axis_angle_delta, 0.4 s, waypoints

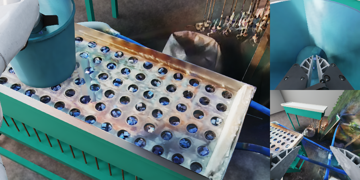R 554 -292 240, 78 22 -59, 29 -96 2, 82. L 620 565 165, 50 28 -82, 47 -88 -1, 8. Camera 3 2 865, 57 23 -79, 36 -93 -2

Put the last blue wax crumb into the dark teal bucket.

left position: 0.1 0.2 -1.6; rotation: -0.34 0.88 0.34 1.5; gripper: 0.0
